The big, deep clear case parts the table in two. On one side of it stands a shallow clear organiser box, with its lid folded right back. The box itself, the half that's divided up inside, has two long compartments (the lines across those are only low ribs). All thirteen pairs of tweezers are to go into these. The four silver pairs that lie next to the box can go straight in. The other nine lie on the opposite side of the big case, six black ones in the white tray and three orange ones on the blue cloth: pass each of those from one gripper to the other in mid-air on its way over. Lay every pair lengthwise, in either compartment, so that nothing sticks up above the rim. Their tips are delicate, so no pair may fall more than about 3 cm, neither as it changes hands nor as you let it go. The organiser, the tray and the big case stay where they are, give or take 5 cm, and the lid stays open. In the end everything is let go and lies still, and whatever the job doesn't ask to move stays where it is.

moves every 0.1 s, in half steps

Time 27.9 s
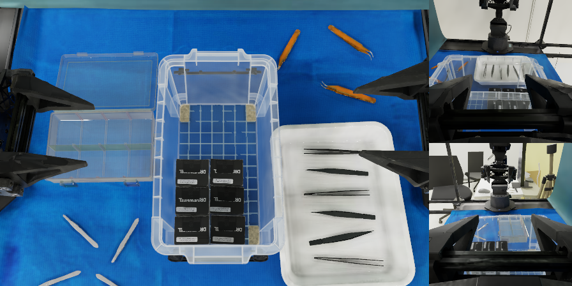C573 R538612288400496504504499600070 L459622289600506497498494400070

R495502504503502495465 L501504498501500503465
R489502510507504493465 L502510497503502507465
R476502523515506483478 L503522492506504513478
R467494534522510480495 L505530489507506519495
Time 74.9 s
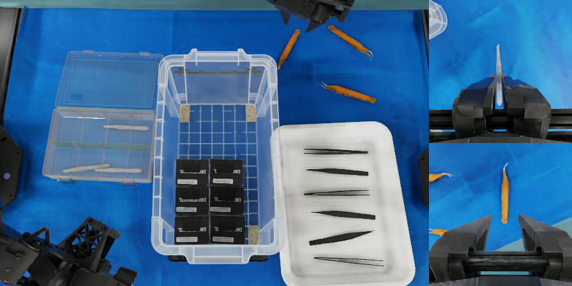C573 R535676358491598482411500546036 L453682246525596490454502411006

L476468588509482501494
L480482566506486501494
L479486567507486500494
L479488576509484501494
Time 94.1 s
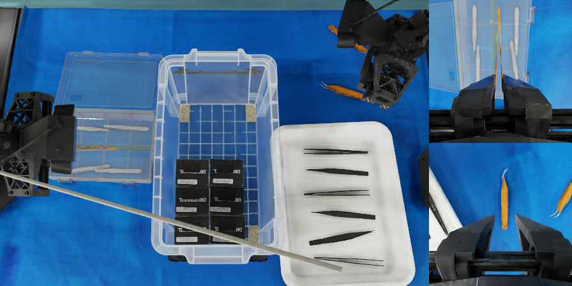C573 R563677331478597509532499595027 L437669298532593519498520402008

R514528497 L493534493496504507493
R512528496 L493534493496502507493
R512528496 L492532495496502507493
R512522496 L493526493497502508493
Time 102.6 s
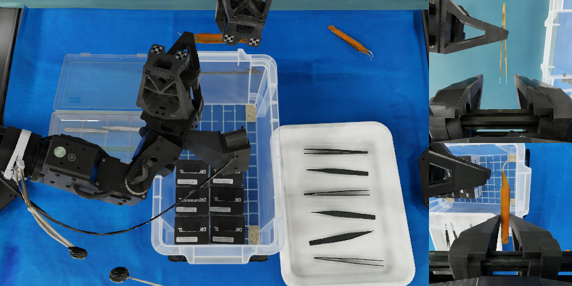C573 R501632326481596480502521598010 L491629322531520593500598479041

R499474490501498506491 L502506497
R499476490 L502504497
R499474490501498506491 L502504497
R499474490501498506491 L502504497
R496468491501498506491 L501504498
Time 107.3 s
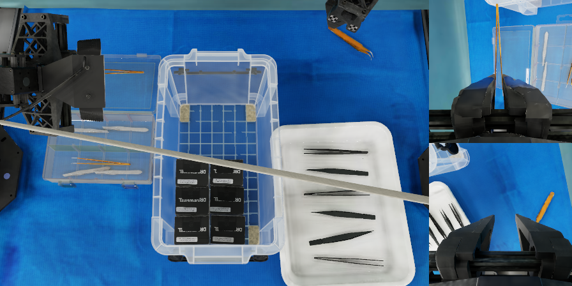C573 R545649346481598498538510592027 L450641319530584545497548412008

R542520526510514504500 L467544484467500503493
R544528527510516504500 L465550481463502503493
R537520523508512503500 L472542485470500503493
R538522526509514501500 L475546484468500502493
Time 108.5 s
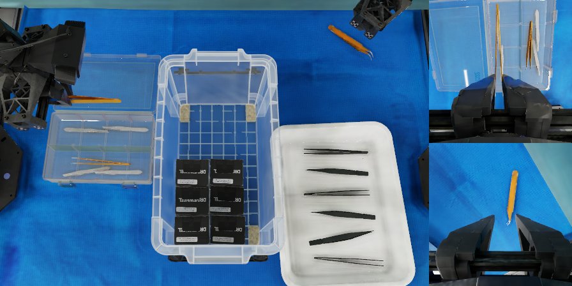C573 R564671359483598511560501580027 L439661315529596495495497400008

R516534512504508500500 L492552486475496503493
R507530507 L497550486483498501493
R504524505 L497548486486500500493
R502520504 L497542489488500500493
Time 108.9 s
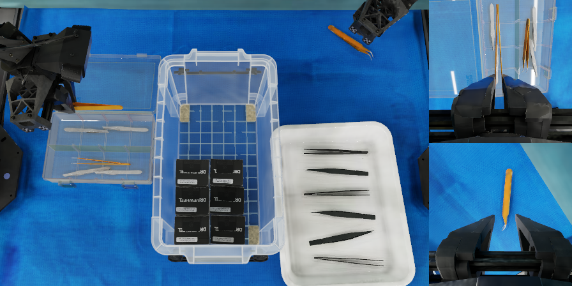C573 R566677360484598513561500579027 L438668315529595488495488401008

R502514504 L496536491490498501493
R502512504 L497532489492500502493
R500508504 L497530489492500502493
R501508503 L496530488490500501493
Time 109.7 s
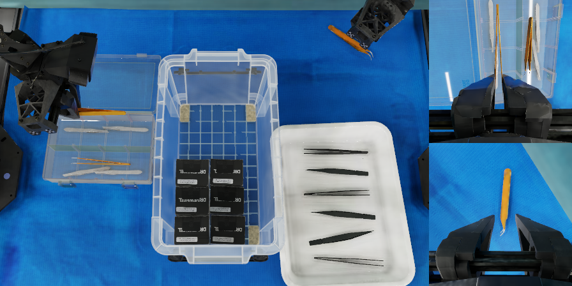C573 R567681360484598513561500579027 L438674315528595484495485401008

R501496503 L496514488494500501493
L496514488494500501493
L496512488494500501493
R501496503 L497510489494500501493
R499496502 L496510491494500501493
L496512488494500501493
R499496502 L496512488
L496512488494498501493
L496510491
R500496500 L496510488494500501493
R499496502 L496510488494500501493
L497510489
R499496502 L497510489
R505506496502502501500 L495518485494498501493
R509518489502506501500 L494524480
R513534487502510501500 L490538475494496501493
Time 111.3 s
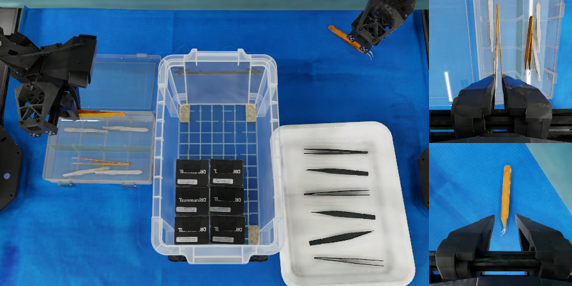C573 R568684359484598514564500577027 L437676314529595485497485401008

R513546487502510501500 L490548470494496501493
R508546491500508500500 L493552470494496501493
R504542493 L495554471494498501493
R503534495 L494550475
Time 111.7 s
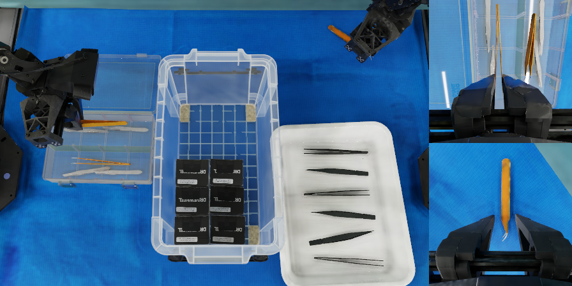C573 R569690358484598515567499574027 L437683312529594485499485401008

R502526497 L494546475
R502520497 L495540478
R502518497 L492538479
R500516496498498499492 L493532481
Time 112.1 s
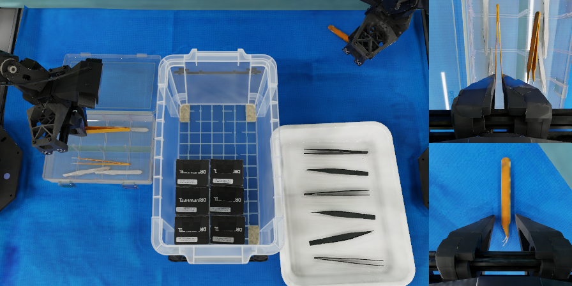C573 R569693358484598515568499574025 L437688311530594485499484401008

R499512497498498499492 L491528480
R501510498498498499490 L493522481
R502510497498496499493 L491518480
R502510497498496499483 L490516482495500504514
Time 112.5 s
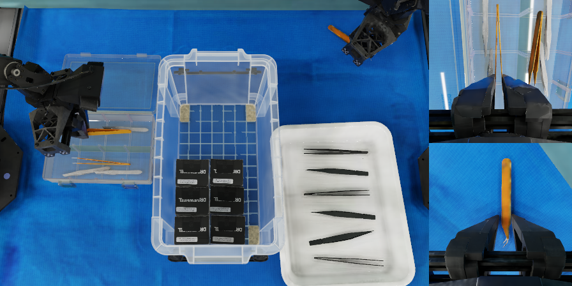C573 R569693358483597515568500573013 L437690311530594485500484401009

R504508498499498497486 L492514483496502502507
R505510496498498496490 L491512485
R505510496499498497490 L491512485
R505510496498498499490 L489512484495500504500
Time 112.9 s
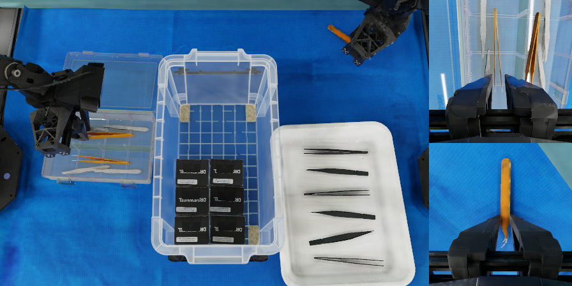C573 R569693358483597516568500574011 L437690311530594485499485401014

R505510496 L489512484495500504500
R505498496 L490496486495500504500
R505488496 L490482489
R501460494 L493442496
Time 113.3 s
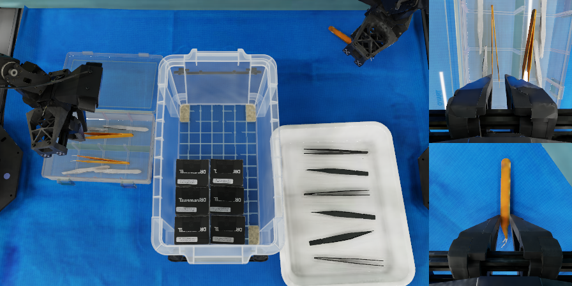C573 R569693358484598515567500574011 L436689310528595484499484401014

R494432494498496499490 L499410502500500500500
R476416492500488500490 L508408505517500499527
R461412487499482502490 L515420502531502500527
R448412482498478503490 L524434496540506499516
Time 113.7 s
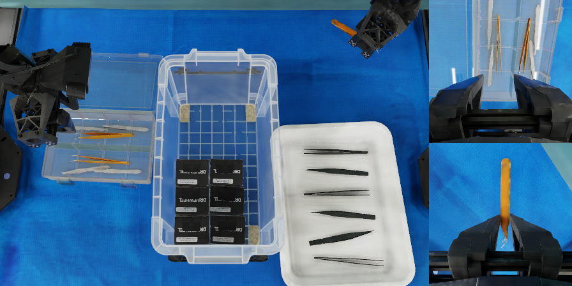C573 R567680355484598510564502577011 L437672312528596496502496400040

R442416476498476503490 L531440496543508499500
R437420473497474505490 L536444499543506499500
R435422472497474505490 L540446499542506500500
R434422470497474505490 L544448501542506500500
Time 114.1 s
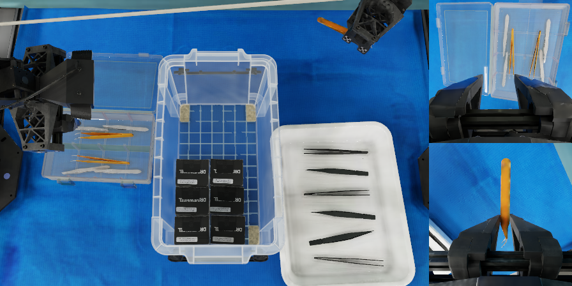C573 R558668349482598504553506584011 L443661313529593522502522402041

R433424468497474505490 L547450501544506501500
R428426467497474505490 L548454502544506501500
R428428467499474506490 L551456501544506501500
R428432467499474506490 L551460501543506503500
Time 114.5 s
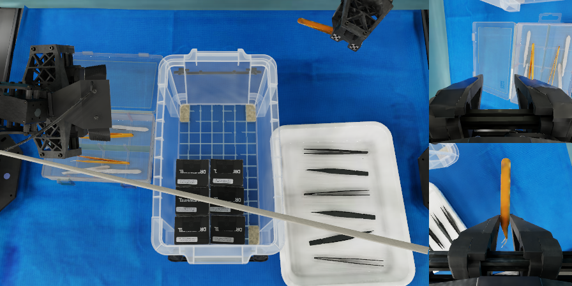C573 R547657344480598499541509591011 L451651314529584546501547412041

R431436467497474505490 L550462503543506503500
R448452477497482505490 L538474500529504502500
R448458477496482502490 L538476500529504502500
R440454475496480502490 L544474501532502501500
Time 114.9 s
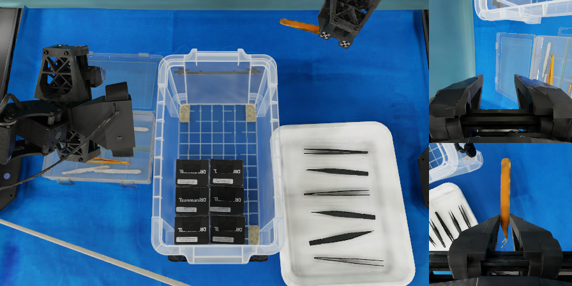C573 R538649339479598495532512594011 L458645315529573562500565424041

R448462477498482503490 L536480499527502502500
R443460474497482505490 L539480498528504501500
R439456474495480504490 L545476500535504501500
R448462477498482503490 L537482497528502501500
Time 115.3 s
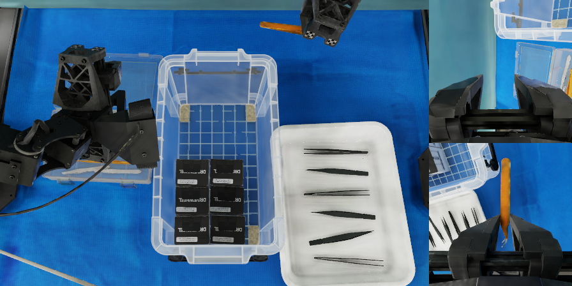C573 R530643335478597490523515596011 L465640316529560574500578437041

R444462472498482503490 L540480497529502502500
R437456473495480504490 L547476501532502501500
R448464474495482504490 L539482498526502500500
R444464472497482505490 L540482499528504501500
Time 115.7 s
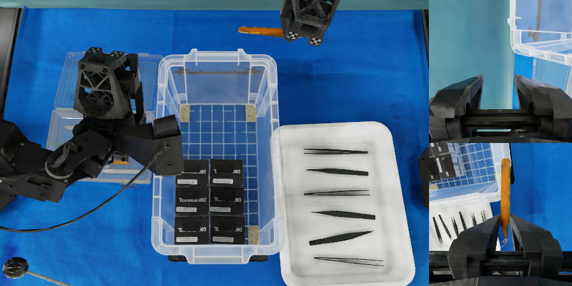C573 R522637331479597486514518597011 L471636318529547583500587451041

R434458473497480505490 L547478501533502500500
R445466475498482503490 L539484498528502501500
R445468475498484503490 L540484499528502501500
R443470478498486503490 L542484500529502499500
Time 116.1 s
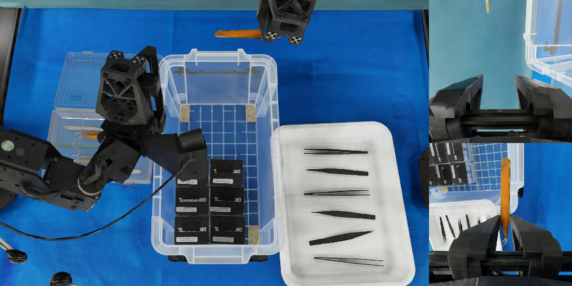C573 R513633328479596482506519598011 L478633319529532590499595467041

R444470480498488503490 L539486501526502500500
R455476481498490503490 L538488503517502499500
R464480487500494504490 L535490505510502499500
R470482488 L529492506506500499500
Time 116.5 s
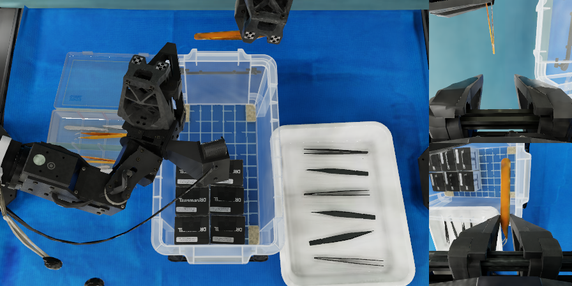C573 R506631326480596480502520598011 L485631319530522593499597477041

R473482490 L522496509
R477486488 L519498507504500500500
R480488490 L516498505
R482486491 L516498505
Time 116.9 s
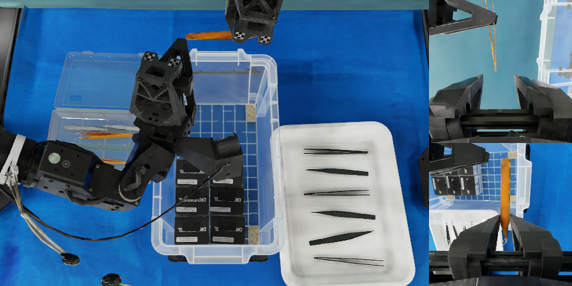C573 R504630326480596480502520598011 L488630320530520593500598479041

R482486491 L516500505
R482486491 L516500505
R484488488 L511500505
R489490491 L505500503
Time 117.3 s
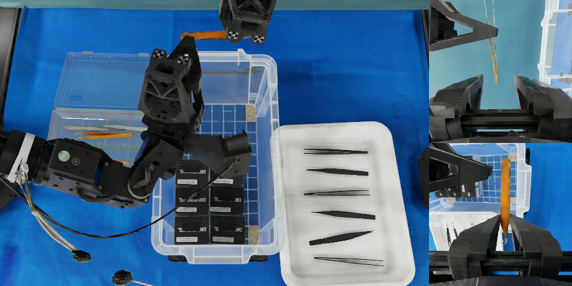C573 R502630326480596480502521598011 L491630321530520593500598479041

R491488492
R494488491
R494488491
R493488493
R494486491
R494488491
R494488491
R494488491
R494488491
R494488491
R494488491
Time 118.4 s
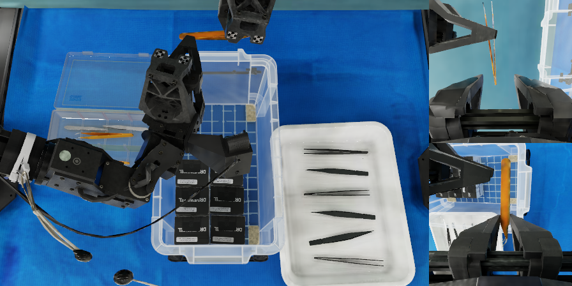C573 R501630326479596480502521598011 L491630321530520593499598479041

R495490492
R494490494
R495490492
R496490495
R494492494
R496492495
R497492493
R496492495
R497492493
R496492495
R497492493
R497492493
R496492495
R497492493
R496492495
R496492495 L502496508
R494492494 L504494517
R497494493 L508492529
R497494493 L512490533
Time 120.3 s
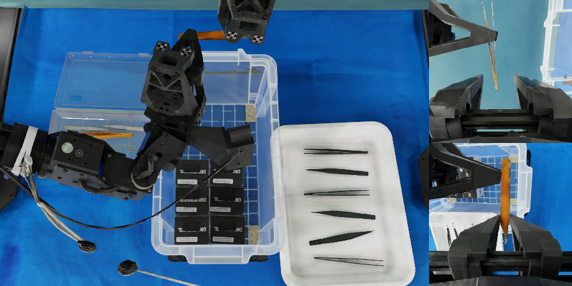C573 R501629326479596480502520598011 L491630324530520593499598479041

R496492495 L511490528500500500489
R496492495 L510496522500500500489
R497492493 L509496512500502500463
R496492495 L506498506500502500469
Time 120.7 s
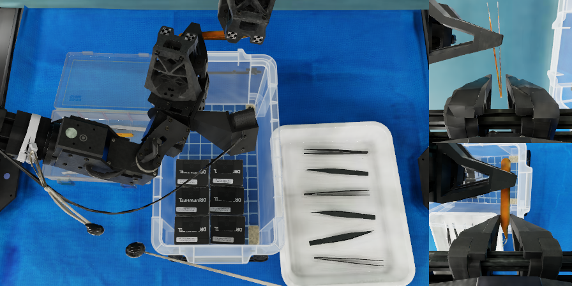C573 R501629326479596480502520598011 L493629328529521593499598479010

R496492495 L504498500500502500483
R496494495 L503498499
R496494495 L503498499
R497494493
R496494495499498502514
R496492495501498503512
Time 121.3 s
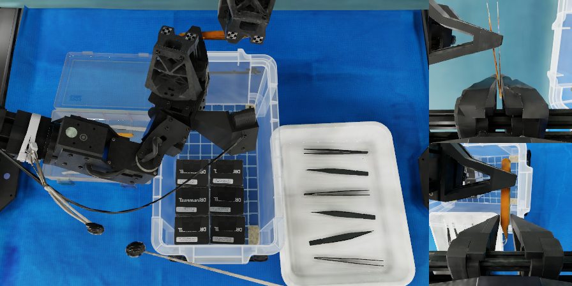C573 R501629325479596480502521598017 L493629328530521593499598479003

R496494495501498503509
R496494495
R496494495
R497494493
R509486494 L486500500
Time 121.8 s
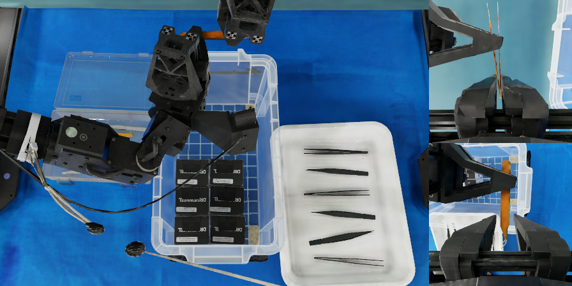C573 R501629325479596480502521598022 L493629328530520593499598479003

R518480494 L469498500
R537474483 L443500493494500499497
R555470473 L425502484487500499497
R552472473 L433504479487500499497
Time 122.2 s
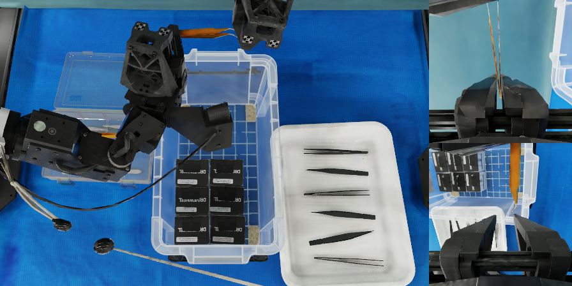C573 R507627323480596480502521598022 L484629328529524593499597475003

R548488461503498502500 L445510468479502499497
R549506448506498501500 L448514466471502501497
R543510446506498501500 L456512468471502501497
R540512440505498503500 L457516466469502500497
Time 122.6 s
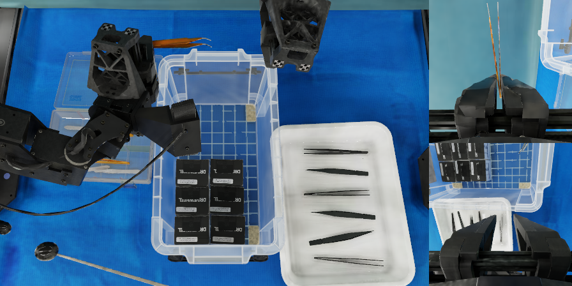C573 R514628316480596482502519598022 L476629325529536589500593463003

R544518438506500501500 L455522463466502502497
R538518446 L462520467470502503497
R538522443506500501500 L461524464470502503497
R541528441506500501500 L458528462467502503497
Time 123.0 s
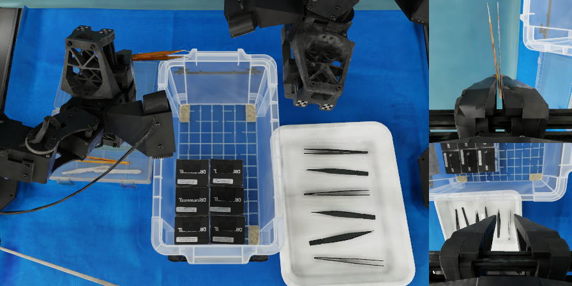C573 R521633306479597485503516599022 L468632320529553580501583444003

R536524447 L464524463470504503497
R537526445506500501500 L464528463470504503497
R539530442 L460532461467504503497
R534526448506498499500 L466530464472504504497
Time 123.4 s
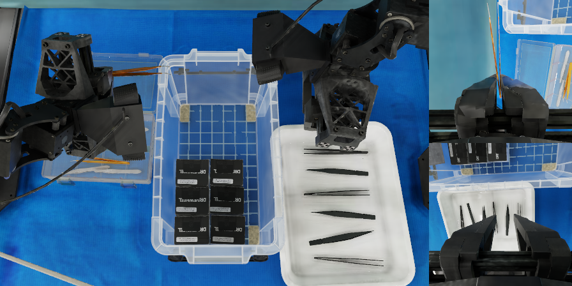C573 R528637296478597488504513599022 L461634315529567568501571430003

R534530446506498499500 L464532463469504504497
R538536443507500500500 L463536461466504505497
R534532448 L466534467470502503497
R536534447504498500500 L467536470470500503497
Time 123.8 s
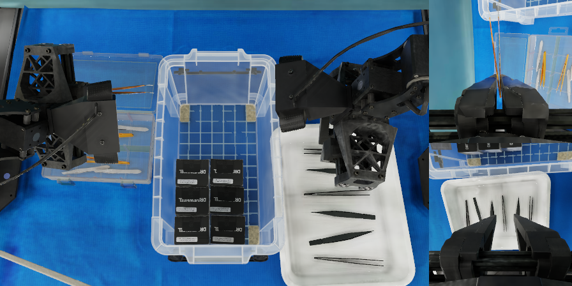C573 R533642287478597490505511599022 L456638310530577556500559419003

R537538445506500499500 L462542470466500505497
R532534449506498499500 L468540473471502505497
R533538447507496500500 L468542473469500504497
R536542447507498500500 L468548468466502505497
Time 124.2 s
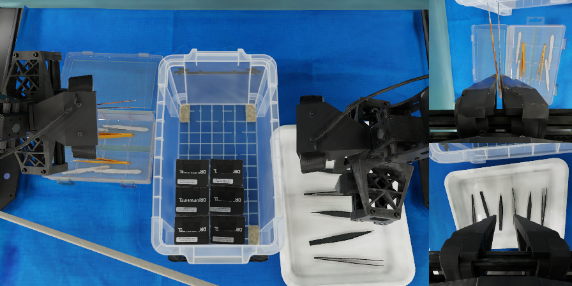C573 R540648277478597493507508599022 L449643305530587539500542409003

R531538451506498499500 L472544473469500504497
R531540451506498499500 L474548474469500504497
R533546450507500500500 L473552471467502503497
R531540454507498500500 L475548475470500503497
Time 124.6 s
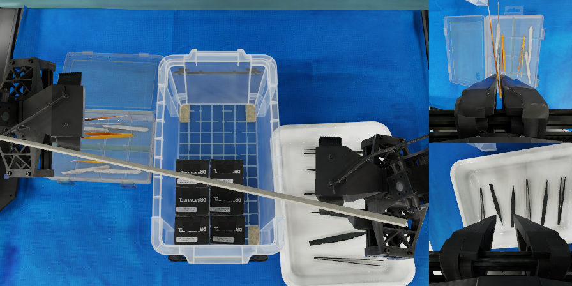C573 R545655268478597496508506599022 L444650301530592523499525403003

R531542454507496500500 L478552475467500503497
R532548452508498498500 L478558475465500504497
R529546457508496498500 L482554479469500504497
R529554457508496498500 L487556480467500503497
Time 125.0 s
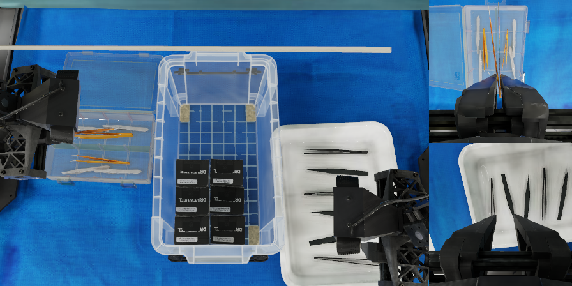C573 R550660260478597498508504600022 L441656299530595509499509400003

R527560460508498498500 L488558478465500504497
R526558462507496497500 L490556482467498503497
R519552477507496497500 L492556486475496503497
R511546490506496499500 L494554487482498503497
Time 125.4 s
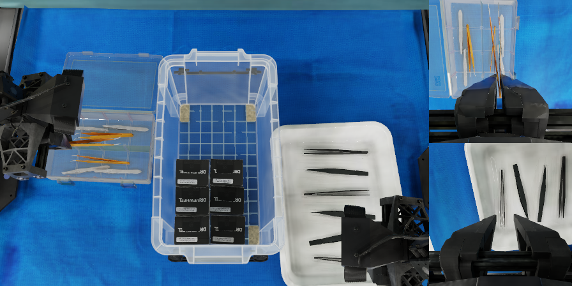C573 R554669253478597500509502600022 L439665297530595492498493400003

R507540497 L496550488488500504497
R507536497 L497544489491498504497
R507532500 L496540491491498504497
R507528500 L498534492491500504497
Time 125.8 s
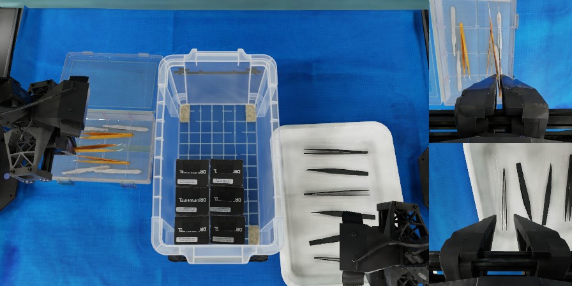C573 R554674252477597500509502600022 L439670296530595489498489401003

R507526500 L495532492492500505497
R506524499 L495532492492500505497
R507524500 L495532492492500505497
R507524500 L495528492493498503497
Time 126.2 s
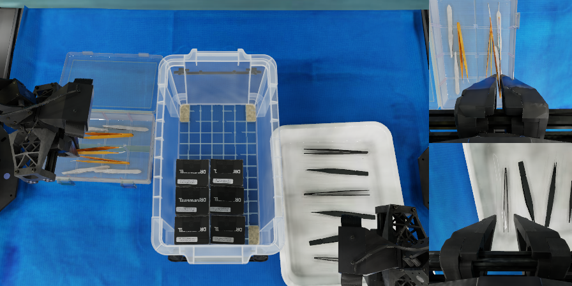C573 R554676251477597500509502600022 L439673296530594487498487401003

R506518501 L495520492495498504497
R505514503 L495516492495498504497
R505510503 L495514492495500504497
R507510504 L495514492495500504497
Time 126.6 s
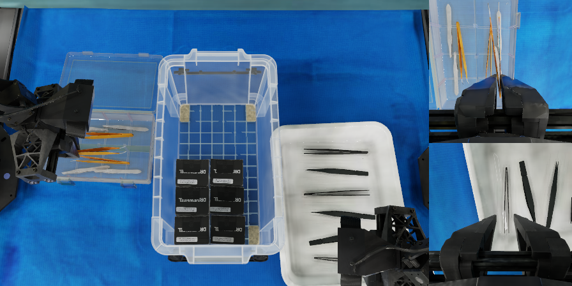C573 R554677251477597500509502600022 L439674296530594487498487401003

R505510503 L495514492
R507510504 L494514494495498504497
R505510503 L494512494
R505510503 L495512492
R505510503 L495514492
R505510503 L495514492
R505510503 L495512492
R505510503 L495512492
R505510503 L495512492
R510524506 L493520493
R515540507 L493528493
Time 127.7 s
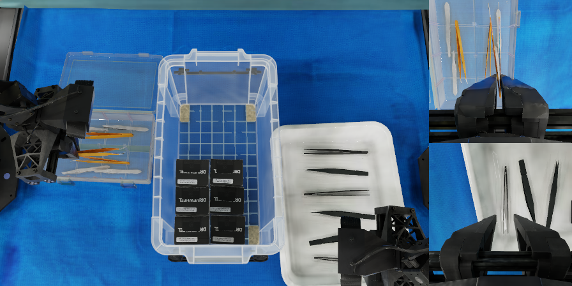C573 R555679251477597501508501600022 L439675296530594486499486401003

R517560506 L493538496498502503497
R517572506 L493546493
R513564506 L493548493498504503497
R511554505 L495546492
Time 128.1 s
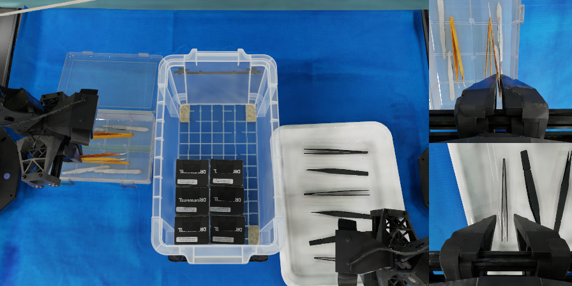C573 R557689252478597501509501600022 L438682296529595486497486401003

R508538505 L495544490
R507528504 L495540490
R505520503 L495536490
R507518504 L496532488
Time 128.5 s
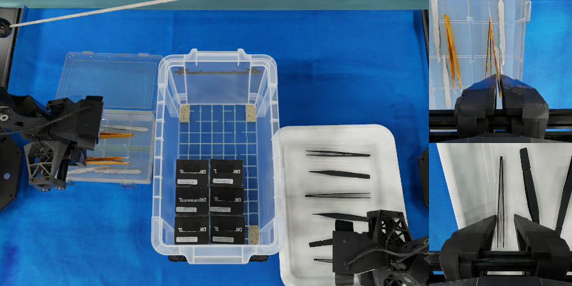C573 R557692252477597501508501600022 L438687296529595486497486401003

R507516504502498497493 L493526489
R508516503502498497493 L493522489
R510516504502498497490 L493518489
R512514507503498495493 L495516490
